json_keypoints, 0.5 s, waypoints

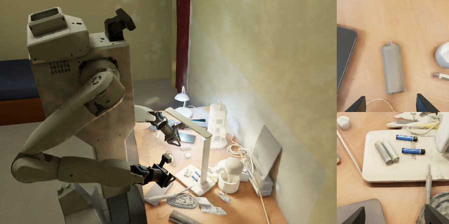R 229 -310 114, 78 25 -58, 31 -95 0, 54. L 397 -35 50, 55 -25 -79, -43 -90 -1, 45. Camera -140 -1201 1141, 31 77 -56, 93 -37 0
{"right": {"points": [135.6, -340.3, 183.3, 217.2, -274.8, 113.9, 240.1, -344.9, 113.8]}, "left": {"points": [330.5, -4.1, 144.9, 383.0, -63.8, 49.3, 410.7, -5.3, 49.9]}}

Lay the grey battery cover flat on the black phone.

{"right": {"points": [135.5, -340.4, 183.1, 217.1, -274.7, 113.7, 240.0, -345.3, 113.6]}, "left": {"points": [359.5, -21.1, 130.0, 405.8, -80.3, 30.8, 434.1, -20.5, 30.3]}}
